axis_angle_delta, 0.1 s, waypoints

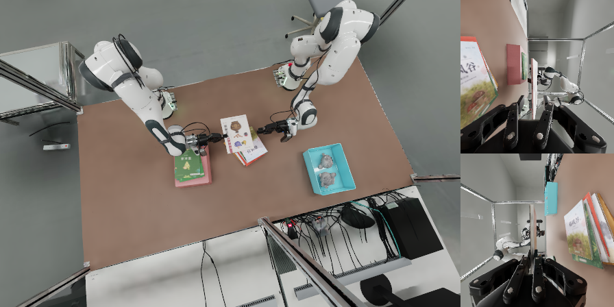R 393 -118 232, 5 100 -3, -1 -3 -100, 6. L 410 96 237, -4 -100 0, 0 0 100, 46. Camera 696 -162 1167, -20 5 -98, 24 97 0

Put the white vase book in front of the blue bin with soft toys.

right position: 1.0 0.9 0.5; rotation: 0.88 -0.40 0.24 1.3; gripper: 0.0
left position: 0.0 0.0 0.0; rotation: 0.81 -0.40 -0.42 0.8; gripper: 4.5
